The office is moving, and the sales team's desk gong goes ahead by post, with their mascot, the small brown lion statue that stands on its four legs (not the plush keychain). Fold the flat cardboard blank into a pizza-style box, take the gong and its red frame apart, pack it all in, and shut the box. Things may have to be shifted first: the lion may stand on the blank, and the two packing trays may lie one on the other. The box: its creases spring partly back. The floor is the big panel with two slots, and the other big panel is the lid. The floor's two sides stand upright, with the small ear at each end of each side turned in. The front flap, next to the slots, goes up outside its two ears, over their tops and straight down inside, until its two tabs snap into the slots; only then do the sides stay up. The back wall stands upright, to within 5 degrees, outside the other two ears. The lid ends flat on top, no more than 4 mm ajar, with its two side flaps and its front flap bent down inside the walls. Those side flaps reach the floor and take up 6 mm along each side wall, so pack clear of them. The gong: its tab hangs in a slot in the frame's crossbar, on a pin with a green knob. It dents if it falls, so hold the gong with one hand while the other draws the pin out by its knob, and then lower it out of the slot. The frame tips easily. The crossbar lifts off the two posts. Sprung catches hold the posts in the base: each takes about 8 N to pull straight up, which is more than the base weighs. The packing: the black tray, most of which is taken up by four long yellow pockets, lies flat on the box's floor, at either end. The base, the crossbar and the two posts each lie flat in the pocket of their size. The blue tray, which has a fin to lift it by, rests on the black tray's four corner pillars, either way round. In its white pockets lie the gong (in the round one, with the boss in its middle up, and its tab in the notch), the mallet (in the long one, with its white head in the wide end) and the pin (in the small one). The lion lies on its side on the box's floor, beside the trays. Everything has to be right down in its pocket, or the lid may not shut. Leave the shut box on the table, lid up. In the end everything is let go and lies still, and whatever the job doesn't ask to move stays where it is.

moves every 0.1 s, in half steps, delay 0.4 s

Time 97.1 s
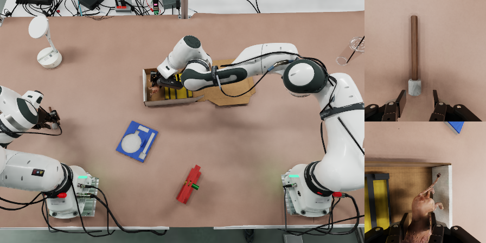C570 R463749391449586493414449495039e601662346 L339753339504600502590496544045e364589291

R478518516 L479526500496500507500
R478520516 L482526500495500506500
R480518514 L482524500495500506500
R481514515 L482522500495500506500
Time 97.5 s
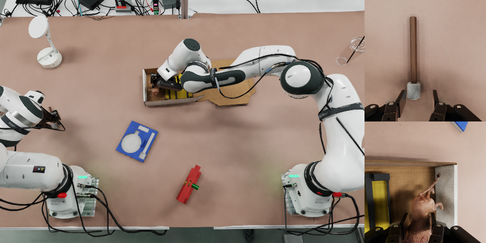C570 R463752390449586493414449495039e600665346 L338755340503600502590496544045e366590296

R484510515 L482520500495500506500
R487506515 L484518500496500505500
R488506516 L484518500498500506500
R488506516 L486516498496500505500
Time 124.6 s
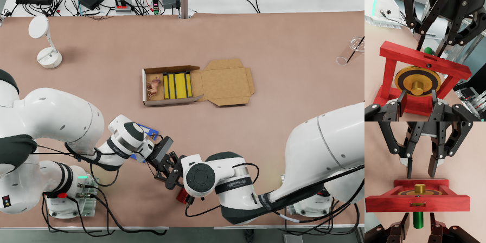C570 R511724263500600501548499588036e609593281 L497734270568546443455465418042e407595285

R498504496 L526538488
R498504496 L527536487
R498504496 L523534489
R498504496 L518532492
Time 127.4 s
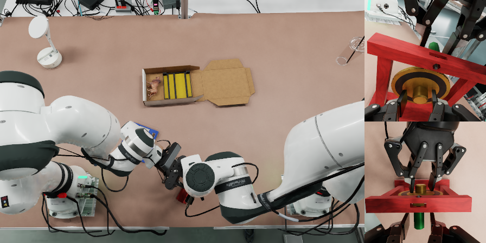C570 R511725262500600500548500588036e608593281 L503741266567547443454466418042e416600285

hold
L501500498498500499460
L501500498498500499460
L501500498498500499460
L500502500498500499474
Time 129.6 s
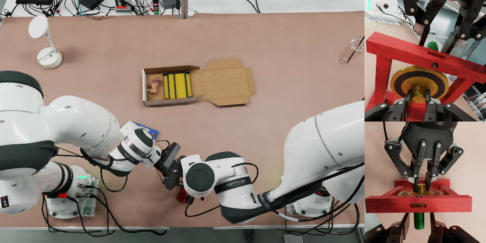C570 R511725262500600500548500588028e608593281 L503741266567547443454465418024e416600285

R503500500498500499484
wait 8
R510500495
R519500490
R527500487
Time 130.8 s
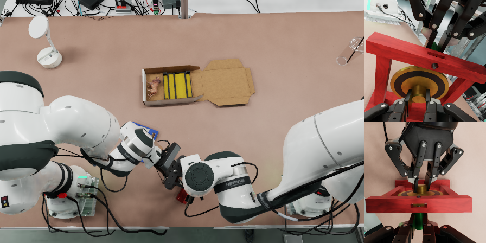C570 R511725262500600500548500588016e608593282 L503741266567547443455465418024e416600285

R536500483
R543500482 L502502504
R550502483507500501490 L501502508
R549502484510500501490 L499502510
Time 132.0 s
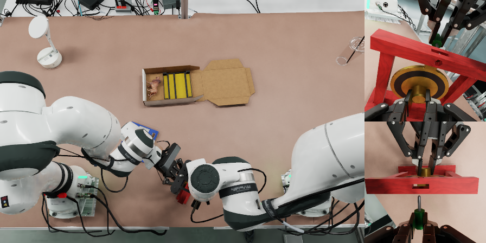C570 R518726256504600495548503587016e611591277 L502742266567548443455465418024e417601285

R505492515512500511490 L502492494
R505492515511500509490 L501492493
R505492515511500509490 L500494494
R505492515512500508490 L500494494
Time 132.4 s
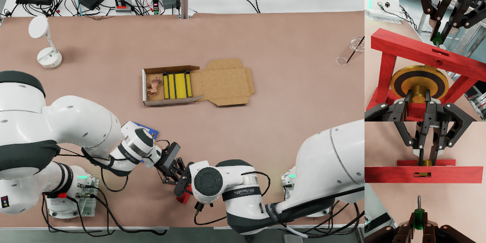C570 R520726255504600495548502588016e613591275 L503742267567548443455465418024e417601286

R502490513512500508490 L500494494
R499488510509500505490 L500494494
R496490507506502502490 L498494496
R495494503 L497496497
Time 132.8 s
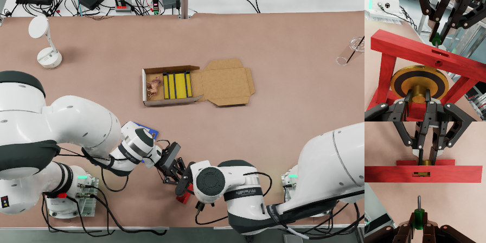C570 R521726255503600495548503588016e614591273 L503742267567547443455466418024e417601286

L497496497
R498504496 L496496499
R498504496 L496498499
R498504496 L496498499
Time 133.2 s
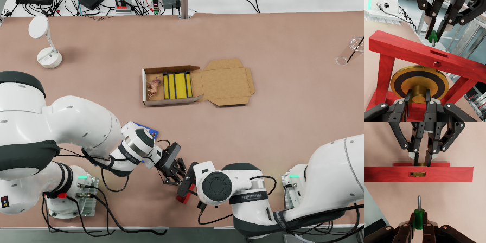C570 R521725257500600501547499588016e617590269 L503741266567547443455466418024e416601286

R498504496 L496500499
R498504496 L496500499
R498504496 L496500499
R498504496 L496500499
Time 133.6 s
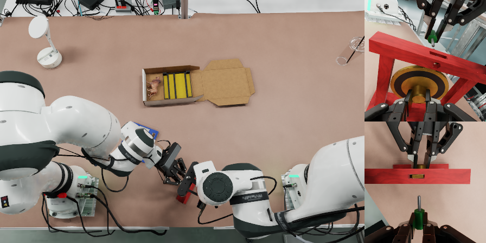C570 R521724257500600501548499588016e618590268 L503741266567547443454466418024e416601285

R498504496
R497502497
R496500499
R494498500
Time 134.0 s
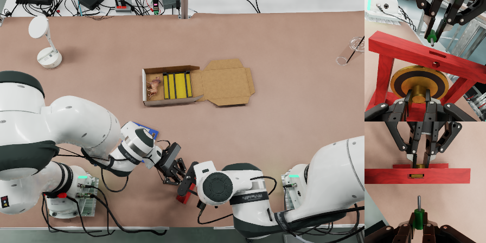C570 R521725257500600501549499587016e617590268 L503741266567547443455466418024e416600285

R495496503
R498498506
R500498506
R500500506
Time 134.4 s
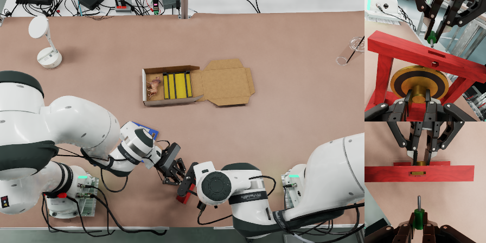C570 R522725256501600499549500587016e616590270 L503741266567547443455466418024e416600285

hold
hold
hold
hold
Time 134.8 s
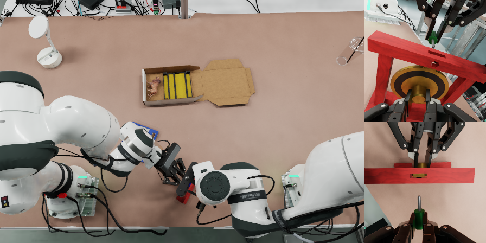C570 R521725256501600499548500587016e616590270 L503741266567547443455466418024e416600285

L500506500
L500512500
L500518500
L502524501
L495524506505500510490
L489526509511500521490
L480526514519500536490
L480518514524500545490
L478502516526500544490
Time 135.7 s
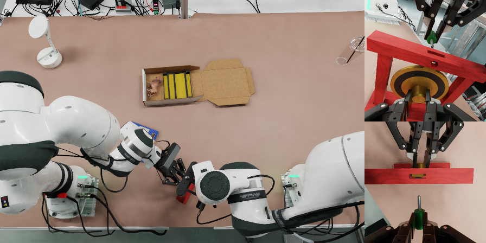C570 R521725257501600500548500588016e616590270 L503741266567547443455465418024e416600285

L474498520526500544490
L459498528522498535490
L447500536517498529490
L431494543513498522490
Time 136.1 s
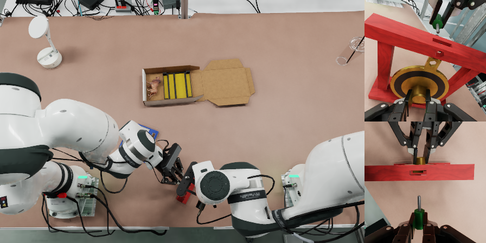C570 R521725257501600500548500588016e616590270 L499745267558561447459465416024e414599283

L417488547510498519490
L436484537506498511490
L445478550507486514490
L456474562510474516490
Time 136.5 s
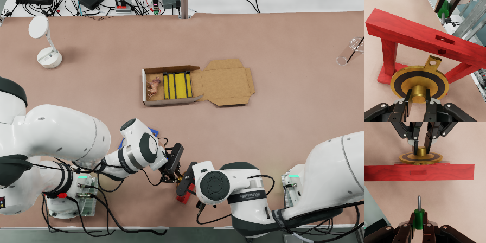C570 R521725257501600500548500588016e616590270 L493744271546576454465468412024e408595280

L460474576511462523490
L462472583512456526490
L460472582510454528490
L457472582510452528490
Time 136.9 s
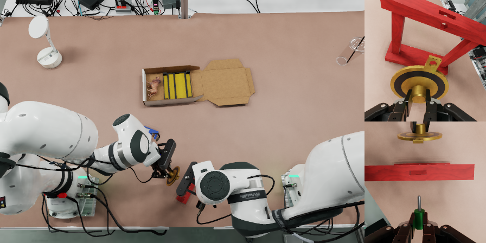C570 R521725257501600500548500588016e616590270 L484743277540581458469469410024e402592279

L453472578508450528490
L448474577505450528490
L445476572503450527490
L444478570503450527490
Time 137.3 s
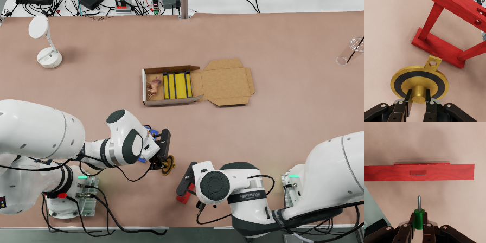C570 R521725257501600500548500588016e616590270 L478740288535589471493471404024e395590278

L442484566500450527490
L441490558498450527490
L441494549495452527490
L443498543495452527490
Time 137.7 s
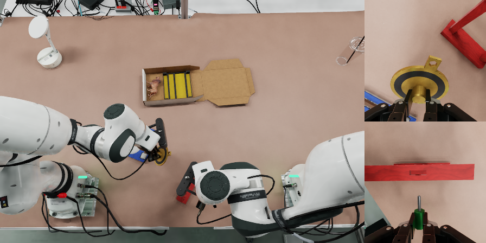C570 R521725257501600500548500588016e616590270 L470738298525595481520475405024e388588278

L446500538492452527490
L447502533490452526490
L450502530489452528490
L454502529488452526490
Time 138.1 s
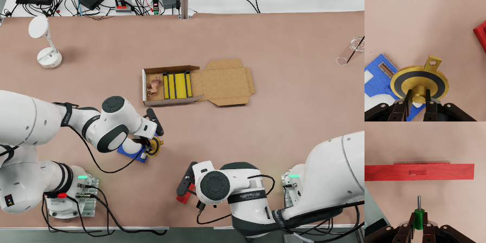C570 R521725257501600500548500588016e616590270 L460737307515598485547480414024e382587279

L459504525485452527490
L465508525483452525490
L466518524483454525490
L468528525480454525490
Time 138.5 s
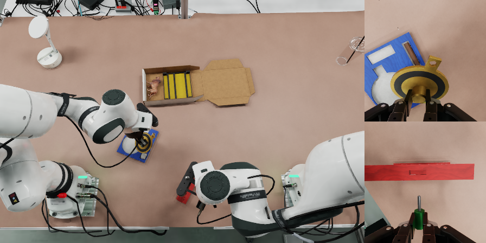C570 R521725257501600500548500588016e616590270 L450739311504598482569484429024e381587279

L470536525479452524490
L477540523477454523490
L490536521481464518490
L501534517481468515490
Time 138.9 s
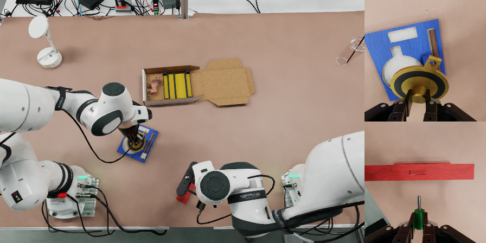C570 R521725257501600500548500588016e616590270 L442739312498597474585488449024e381587280

L508530512482470511490
L509528511481470510490
L509524511483474507490
L508524512483474507490
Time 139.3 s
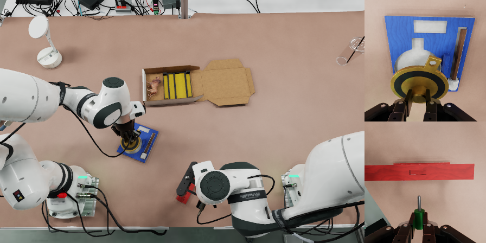C570 R521725257501600500548500588016e616590270 L436743313494594465594494467024e385588285

L509524514483472507490
L508524512482472508490
L511522512486478507490
L515520513490484505490
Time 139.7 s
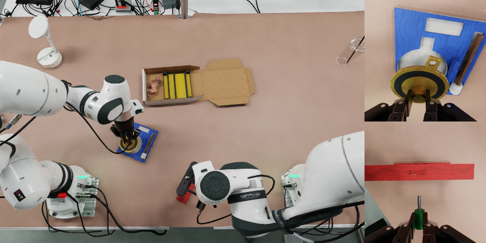C570 R521725257501600500548500588016e616590270 L434745313494591458598497479024e388590289

L518516513493490502490
L519512511494492500490
L519510511496492499490
L518508510496494499490
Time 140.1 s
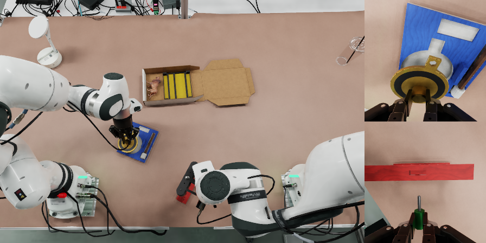C570 R521725257501600500548500588016e616590270 L432747313495588453599499489024e391591292

L513508509
L509508508
L505508504
L502504501
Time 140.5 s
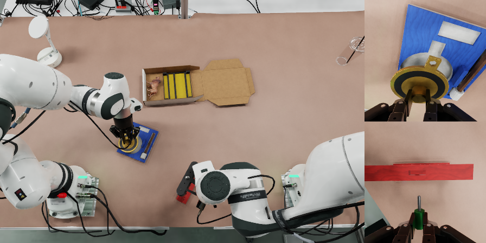C570 R521725257501600500548500588016e616590270 L433748314496587452600500491024e392591293

hold
L498496499
L498494499
L498494499
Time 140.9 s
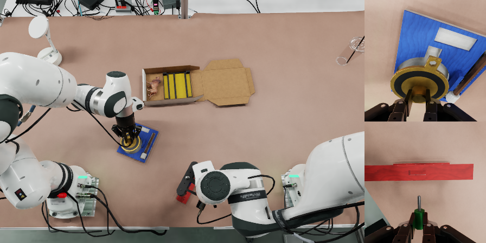C570 R521725257501600500548500588016e616590270 L435749315496587450600500493024e394593295

L498494499
L498494499
L498494499
L498494499
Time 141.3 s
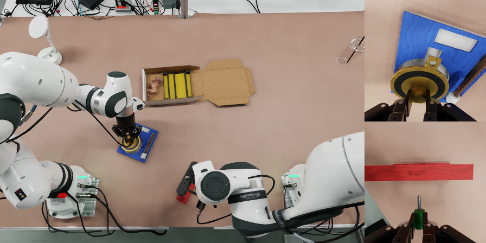C570 R521725257501600500548500588016e616590270 L435750315496587450600500493024e395593296

L500494497
L501502496500496500490
L504512493500492500490
L502522491500490503490
L502528491500492503490
L500530494502494504490
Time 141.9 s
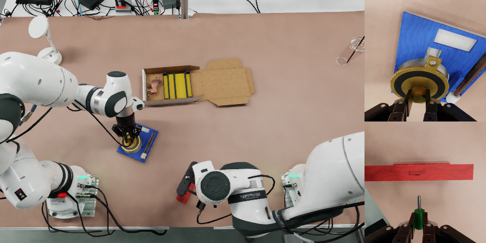C570 R521725257501600500548500588016e616590270 L435749315497587450600500493024e395593296

L500530497502496504490
L500528500
L500526500
L502524501
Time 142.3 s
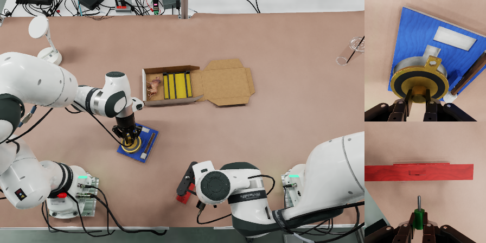C570 R521725257501600500548500588016e616590270 L436749314499586449600499497024e395593296

L502524501
L503522500
L501516498
L503508500
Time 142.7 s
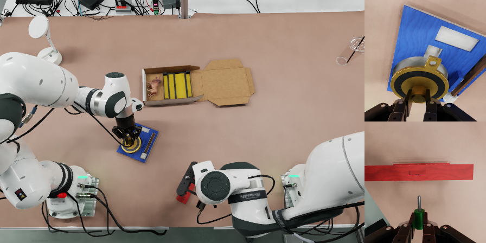C570 R521725257501600500548500588016e616590270 L436750314500586449600499498024e395593296

L504506501
L506504505
L505506504
L503508503
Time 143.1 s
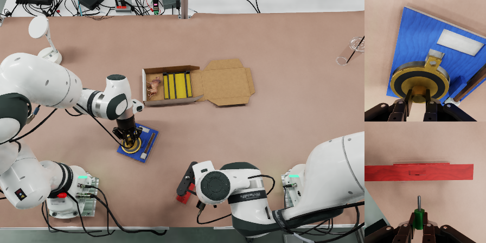C570 R521725257501600500548500588016e616590270 L435753313498586449600500498024e397594297

L502512501
L502512501
L502508501
L500504503
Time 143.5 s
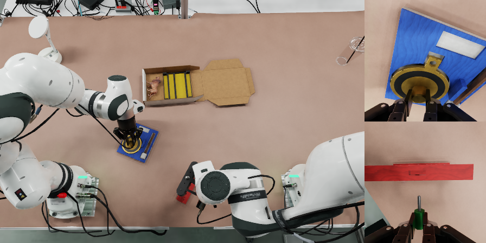C570 R521725257501600500548500588016e616590270 L436754313498586450600501498024e398595298

hold
L502498504
L502498504
L502498504
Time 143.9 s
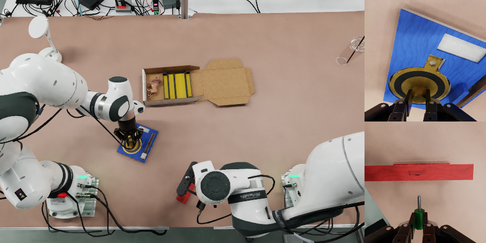C570 R521725257501600500548500588016e616590270 L436756313498586450600502499024e400596299

hold
hold
hold
hold
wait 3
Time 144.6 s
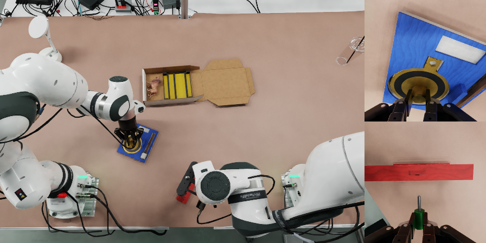C570 R521725257501600500548500588016e616590270 L436756314498586450600501498024e400596299

R500482500 L500500497500500500516
R500464500 L500500497500500500516
R483446517 L500500497500500500516
R471432536 L500500497500500500511
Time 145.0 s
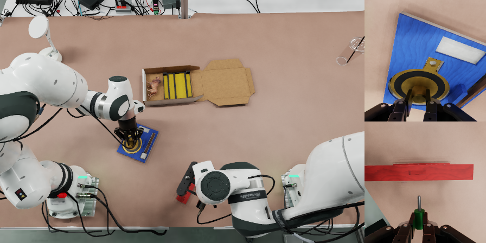C570 R521725257501600500548500588016e616590270 L436756314498586450600501498024e400596299

R454432556501496498490 L497490497
R445438563 L495480496
R438448568495496496490 L494470495
R454466556497496495490 L494472498
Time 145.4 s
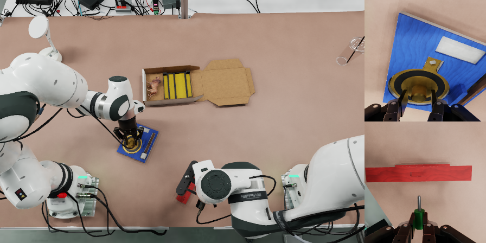C570 R520722258500600500549500587016e618590268 L436756314499586450600501498040e400596299

R450482554495496493490 L496460499
R443496556492496493490 L494452500
R432504563491496492490 L493444502
R441508549488500492490 L489450504
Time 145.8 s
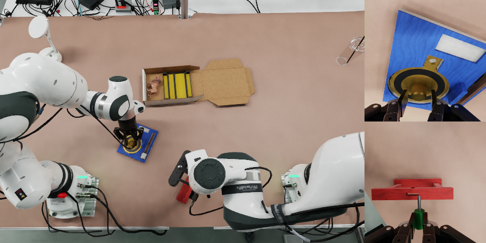C570 R513713266497600503548499588016e619590268 L436756313499586449600501498040e400596299

R438524549487500491490 L482452505505498504500
R435536552488500492490 L476454509503496505500
R432544560491500492490 L471454509505496507500
R445538545491502492490 L471462509505496507500
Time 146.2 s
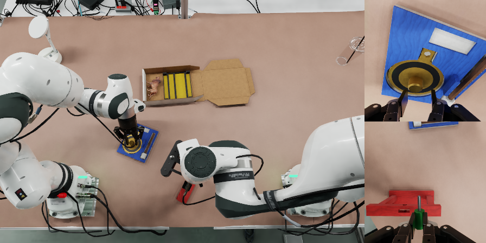C570 R507710275497600505546497589016e615590274 L438752313500585448600498498040e397594297

R443546543491502492490 L461466517505490507500
R441550546491502492490 L451470526505486507500
R433554556494502492490 L443470535505480507500
R446546543494502492490 L448474529503484505500
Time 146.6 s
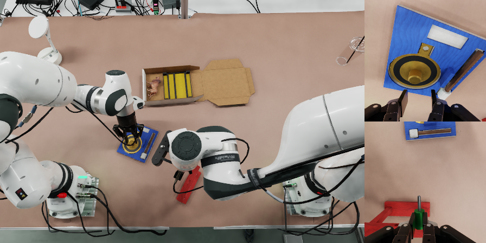C570 R499713283497600504544498590016e608594285 L438747314501585448600498499040e394592295

R442552548494502492490 L440470535503480505500
R440556554495502493490 L433466540503476505500
R435562562495502493490 L422462549502470507500
R447554552495502493490 L433466537502476507500
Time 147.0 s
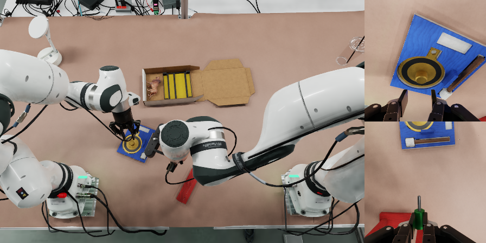C570 R493717290497600502544499590016e601598294 L435744318505586448600498506040e390591294

R445558553497502492490 L429464536502474507500
R441560558497500492490 L426464536505472507500
R435564565498498493490 L418462542503466508500
R445556553498498493490 L431466530503474505500
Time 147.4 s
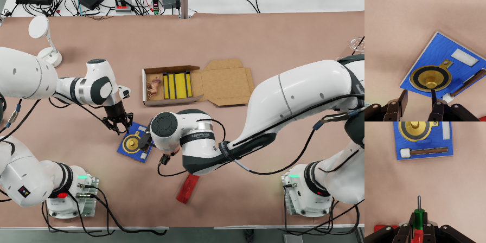C570 R486722297497600501544500590016e595604300 L428742325511585449598498518040e386590294

R444562558497498492490 L431464527502474507500
R443566562497498492490 L432466526502474507500
R438570571498496493490 L427466526502472507500
R450562560498496493490 L439472518502478507500
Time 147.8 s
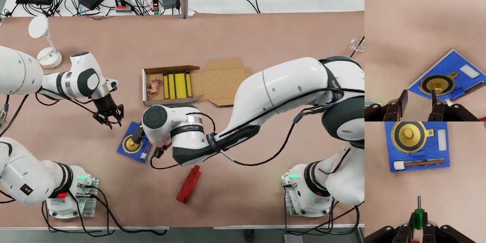C570 R479727304497600501544500590016e589611305 L419739332517586451595499531040e381589293

R449568562498498493490 L440472517500478506500
R446570565498498493490 L443472514500478506500
R441574573498498493490 L439470515500478506500
R452566561498498493490 L448474511502482507500
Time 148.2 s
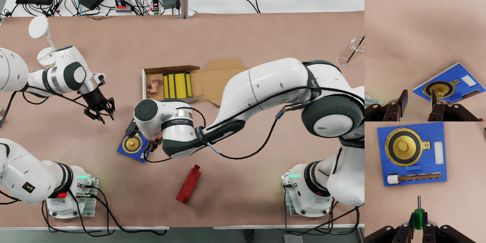C570 R471732311497600501544500590016e583619308 L411736338524586454590499543040e376588291

R454568561498498493490 L455474509502484507500
R458568557498498493490 L462476507500488506500
R461564556499498492490 L466478502499488507500
R465562555499498492490 L466480502499490507500
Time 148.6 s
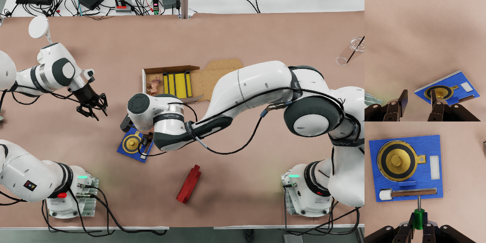C570 R464737318497600501543501590016e577627311 L404734341529585457585498553040e373588290

R471558549499500492490 L469482502499492507500
R477556544501500493490 L472482502499492507500
R484554539501500493490 L473482500499494507500
R491550537501500493490 L475482502501494508500
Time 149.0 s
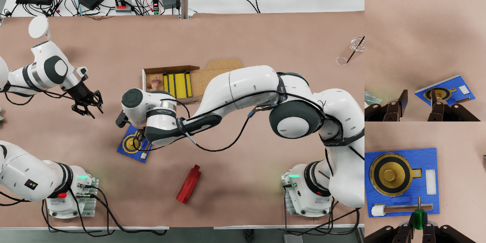C570 R458741324497600500542501591016e572636311 L400732343531585459582498558040e371588288

R495548536499500492490 L475482502502494507500
R495548536499500492490 L476482503500494506500
R495548536499500492490 L476482503500494506500
R498548533501500493490 L477482502500496506500
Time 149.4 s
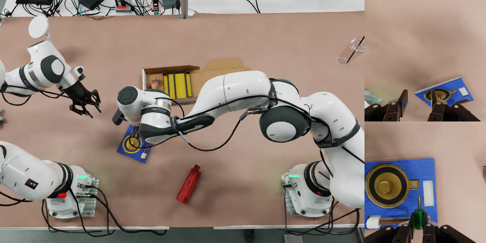C570 R454744328497600500542501591016e569643311 L398732344532585459580499560040e370588288

R503546527500500494490 L480484498500496506500
R507544522501500493490 L483484498500498506500
R510540522501500493490 L484484497499498507500
R510538522501500493490 L484484497499498507500
